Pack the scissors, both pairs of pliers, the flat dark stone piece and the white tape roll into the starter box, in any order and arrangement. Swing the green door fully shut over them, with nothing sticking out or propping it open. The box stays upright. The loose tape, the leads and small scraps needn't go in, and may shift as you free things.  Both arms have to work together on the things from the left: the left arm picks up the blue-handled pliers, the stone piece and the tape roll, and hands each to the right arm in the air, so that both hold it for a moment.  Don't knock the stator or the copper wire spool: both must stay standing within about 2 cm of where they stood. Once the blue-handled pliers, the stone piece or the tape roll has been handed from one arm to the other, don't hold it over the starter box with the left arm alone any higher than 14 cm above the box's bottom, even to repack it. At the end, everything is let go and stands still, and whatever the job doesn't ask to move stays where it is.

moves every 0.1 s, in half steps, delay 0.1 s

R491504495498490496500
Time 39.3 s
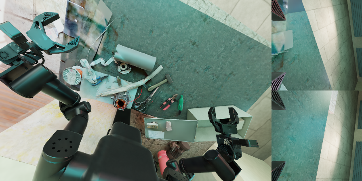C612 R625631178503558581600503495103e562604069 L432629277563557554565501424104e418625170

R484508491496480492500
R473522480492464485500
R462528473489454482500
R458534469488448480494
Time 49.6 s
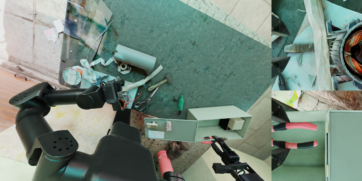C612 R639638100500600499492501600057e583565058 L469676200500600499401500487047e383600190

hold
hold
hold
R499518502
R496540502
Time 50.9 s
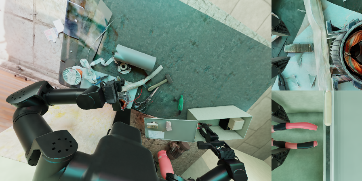C612 R637679100500600499492501600057e582581064 L469676200500600499401500487047e383599192

R499542507 L493516502500496500500
R500528506 L488534505500494500500
R502512504500500500514 L485542503
R502504504500500500510e504492498 L490540499
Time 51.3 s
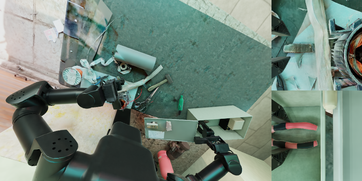C612 R636685101500600499492501600057e583584066 L468680201501600500401500485047e383599192

R503500503501500498509 L495534496
R497502497 L498532496
R497502497 L498518496
L498508496
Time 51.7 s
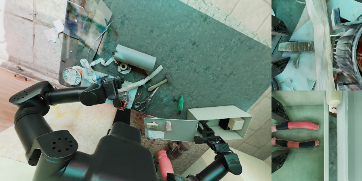C612 R637685101500600500492500600066e584583066 L467686201500600499401500485047e384600191

hold
hold
R498474499 L498502499500500500464
R498448499 L498502499500500500464
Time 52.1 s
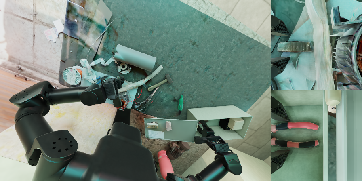C612 R637683101500600500492500600066e583582065 L467686201500600499401500485040e384600191

R501408498 L497502500502500501472
R500382497 L500502500500500500486
R503366497 L498478509500498500483
R502362494 L496454517500498500483
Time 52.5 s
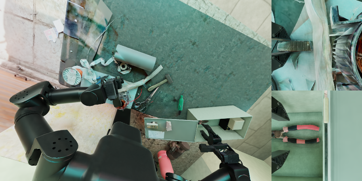C612 R636665102500600500493500600066e582577061 L467685201500600499401500485026e383599191

R485382511502504507500 L516424521493496489490
R468402528507508514500 L535412517486494480490
R439428553512516526500 L567414507476490467490
R415442575516522534500 L590422493467488456490
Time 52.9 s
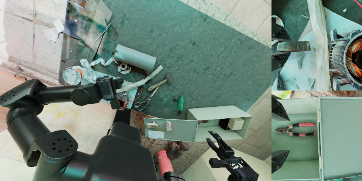C612 R630640109489599508501492600066e581566057 L474669201514598486403511479026e381595195

R403450583516522540495 L604424486459488455490
R401450586519520542495e498464490 L605426484455488457490
R402448588518520544493e501464493 L618422482452488457490
R403448583515518544495 L619420480450488460490
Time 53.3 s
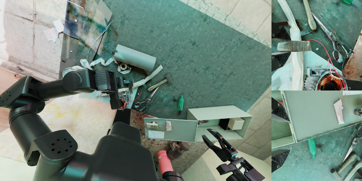C612 R612630126466591524519482597062e580562055 L493656196541583462410529467026e384597197

R402446588517518545495 L626416478447490463490
R402446588517518545500 L626414478448490466490e589580478
R402444588515518547495 L625412473446490470490e597576475
R402444588515518547500 L624412471444488473490
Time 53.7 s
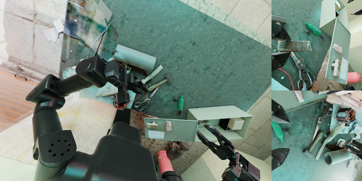C612 R591617147441568543541480589056e580559054 L519638190563547438423532445026e401612193

R401444586514518549495 L624414471444488479490
R401442586514518551500 L625414470443486483490
R409446580511514549500 L614416471449486486490
R415452572508512543500 L601424473454488490490
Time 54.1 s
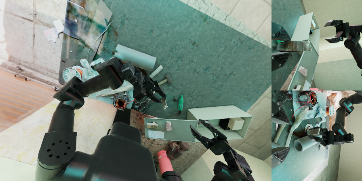C612 R574606163430543556557488581052e580560054 L540624185573517433431518430026e416621188

R439464553507508529500e503518505 L572444480465490494490
R459476533504504519500e500518503 L550460485477492496490
R482484519504504511500 L523478491488496498490
R493494505 L508488494
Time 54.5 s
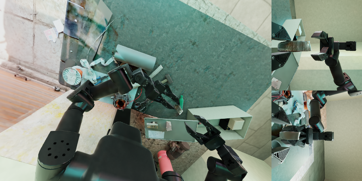C612 R564600172426527562563496577052e581562056 L553615182577501437437504423026e427624183

L501494498
L500494500
L500494500
hold
hold
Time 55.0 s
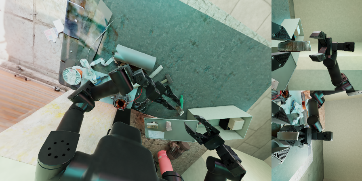C612 R563600172426526562564497577052e581563056 L554614181577500437437503423026e427625183

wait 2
R487506512496500502500
R472512524495500503500
R453518534496496505500
R445522540
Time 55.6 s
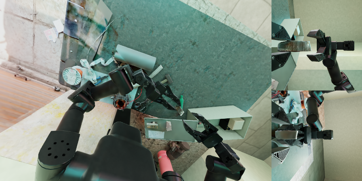C612 R559601177426526562564500577052e583563058 L554614181577499437437503423026e427625183

R453516531
R465510520
R482506511497500500460
R490502502497498500460
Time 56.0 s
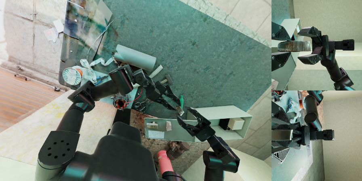C612 R553604182425526561564501577047e588563061 L554614181577499437437503423026e427625183

R497500500500498500460
R498500499500500500476
R498502499500500500476
R498502499500500500476
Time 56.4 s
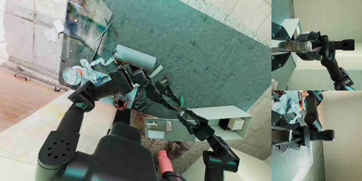C612 R552604182425526561564501577025e588563062 L554614181577499437437503423026e427625183

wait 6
L501502498500500500522
L501502498500500500522
L500502500500500500519
L500502500500500500508
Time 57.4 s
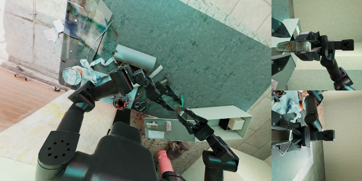C612 R552604182425526561563501577025e588563062 L554614181577499437437504423042e427625183

hold
hold
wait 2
R520492486503500497490 L480502514500502503500
R537486471505500494490 L460502529499502504500
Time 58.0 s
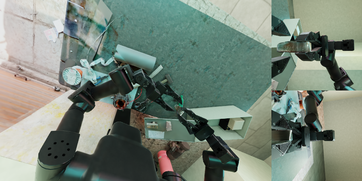C612 R552603181424526560562500578025e587563061 L553614181577499436436503423046e426624184

R571502453505496478490 L446512538493502523500
R590516440504492467490 L440522533488506542500
R611530437502490457490 L442522525487508552500
R615540432500488453490 L446522520489510556500
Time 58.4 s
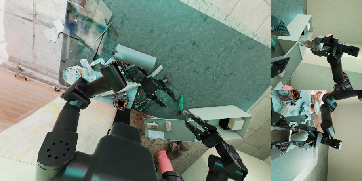C612 R565605170426537557557488582025e583563057 L543618187574511433435483426046e421621190

R618540435500488450490e490516497 L445522516492512559500
R617538434499490452490e491520498 L445524519496512560500
R618534435499492452490 L440526518498514561500
R618534432496492452490 L436528519499514560500
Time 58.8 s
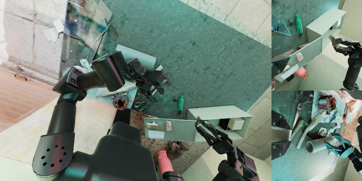C612 R587614156438562548540472587025e582565057 L531625189558535426445450433046e422615205

R616534431493492452490 L429536521505514559500
R615534432492494454490 L425540523508514559500
R615532432491494455490 L428538523511512552500
R616530431488494456490 L432536524513512543500
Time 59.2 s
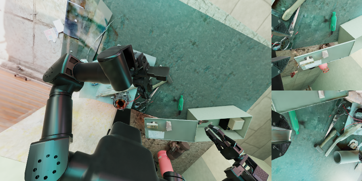C612 R610622141460582540523467591025e582566058 L516633191531554422463431437046e427602221

R616528431487494457490 L417542530519510545496
R615526432487494457490 L403552534527508549500e500372574
R615526432485496459490 L393554540532504546500e498384556
R615524432484496460490e520500517 L394552541535502540500
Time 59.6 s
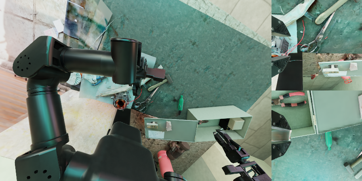C612 R636631123490596526506474596025e585567060 L496645194502572431483432429044e427581235

R615524432480494462490e523500522 L406548533532500530500
R613522431477492462490 L414542524529498522500
R607522439479492466490 L416542518528492516500
R602524445481494470490 L415542514530490515500
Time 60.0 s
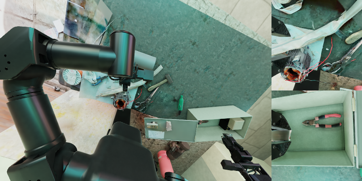C612 R656636109512599511497489599025e589568064 L481653199491584446494446416043e423572238

R574550463487496478490 L405548514535484511500e422462489
R545572481492496488490 L393554515539478510500e402458480
R516606493 L377556519545468506500
R504626501e501520508 L373558513547462500500
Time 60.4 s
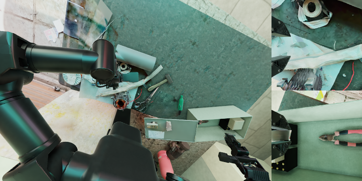C612 R671651101526596502492500600025e592572069 L460666204492597475512476404043e404567232

R495634503e501518511 L382550497537462497495
R494630495 L398544490528462495495
R494606498 L428530492519472496500
R497582500 L445520485511480496500
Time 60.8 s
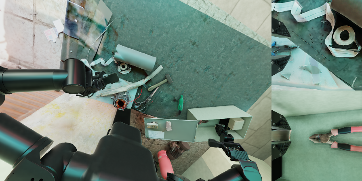C612 R670676101525597502492500600025e593576072 L442675206499600498534499406039e382564217

R500550503 L475508489504490498500
R500530503 L485502487
R503512503 L498500496
R503504503
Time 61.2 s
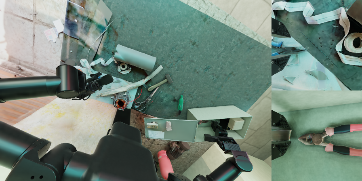C612 R670683102525597502492500600025e594578075 L439676205500600500539500408039e377562212

hold
hold
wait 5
R500500500500500497514 L501514490500498500500
R500500500500500497514 L501528480500494500500
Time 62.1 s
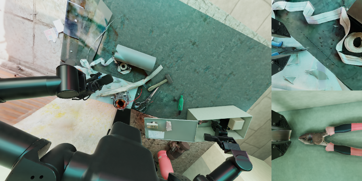C612 R671683102526596502492500600025e594578075 L439677205500600500539500408039e377563212

R496502499500500500512 L498536480
R497502497499500502505 L496538489
L498534496
L498530496
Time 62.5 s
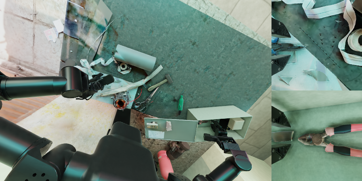C612 R670683102526597501492501600037e594579075 L439683203500600500541500409039e378565214

L498516496
L498506499
hold
hold
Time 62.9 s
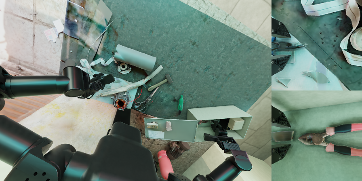C612 R670683102526597501492501600037e594578075 L439685202500600500541500409039e380567214

R500474500 L500500500501500498461
R500448500 L500500500501500498461
R501410498 L498500496500500500471
R500384497 L500500497500500500486
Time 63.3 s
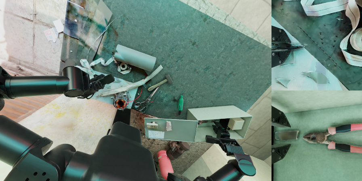C612 R670676102526597501493501600037e593576073 L439686203500600500541500409015e379566214

R503368497 L497488497503500490486
R504366498 L494476495510500479486
R486396514506504505500 L482466493512498473490
R466422531512506510500 L481462489512498471490
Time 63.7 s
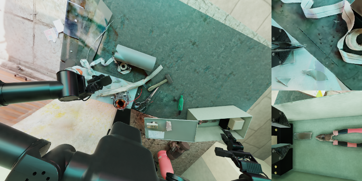C612 R668649104524597503494498600037e591571067 L439682203514599506539500408015e372560204

R433456554517508523508e492484485 L475460489512496471490
R410478573521512531508e489488482 L475460486512496471490
R394492575521512537511 L473460485512496471490
R386494579525510539507 L472462484512496471490
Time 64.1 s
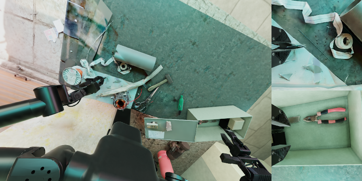C612 R654641117508598516502484599044e590569065 L438674202535593515539500408015e364548187

R386494579523508541509 L468466486512496473490
R387492580522508542506 L468468488512498473490e500462469
R386490582522506545509 L481458489513502469490e501474483
R385488581524506546507 L487452484512506468490
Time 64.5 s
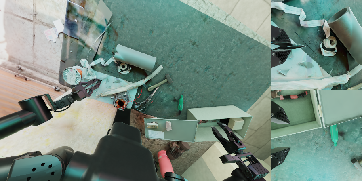C612 R632638135481592535517468593053e587570063 L436665201555580524540500408015e362538177

R385488581522504548509 L524436484504516474490
R385486581521504549507 L560422488497526482490
R385486581521502552509 L596406498497534482490
R382484581521502552506 L602408497494534482490
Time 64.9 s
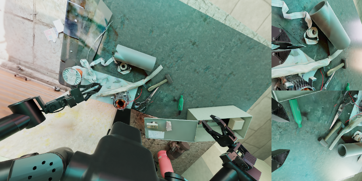C612 R606633154450568553536460585064e587571064 L446650197573567513523493403015e363533175

R382484581520502554509 L609410495493534481490
R381480582519502555506 L613414493494534479490
R393482574517500551508 L620418491497534476490e500528552
R401482568515500547506e500552528 L624420490496534473490e503548568
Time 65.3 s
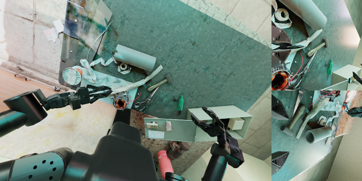C612 R583629171431537563553466578073e589576068 L468633196582556491499486401015e364534180

R430488548510500535505e489552519 L625428483493536471490
R451488537508500525500 L628432485496534468490
R479492519505500512500 L632438486498532465490
R492496506 L634442485498530462490
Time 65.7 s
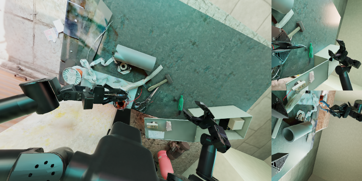C612 R573627178426521564558472576077e589582071 L490622193587540472477483404015e367547194

L638450483500528460490
L639454481501528459490
L642464478501526456490
L642472478503526453490
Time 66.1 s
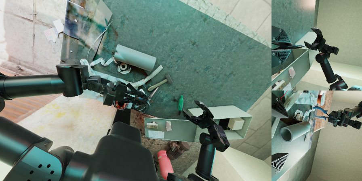C612 R572626178426519564558472576077e588583071 L516613190588516456456492410015e382570214

L640486474508524454490e649638540
L641492473509522452490e661638511
L628498475506518455490
L614506476508516460490
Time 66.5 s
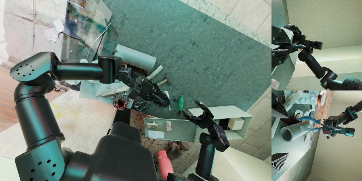C612 R573626178426519564559472576077e588583071 L543611186581492441443514419015e410594222

L584506485509510471490
L562504489506504481490
L529500496502502491490
L511498499
